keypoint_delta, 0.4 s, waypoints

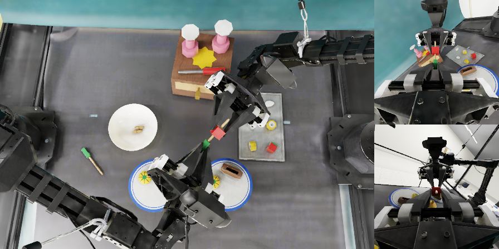R 64 577 166, -53 -4 -85, -75 -44 49, 22. L 30 588 125, 41 26 87, 75 45 -49, 10. Camera 787, -1 96 29, 100 1 0

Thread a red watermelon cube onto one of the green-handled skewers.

R496502500497498501504502496 L500500500493495505508504495
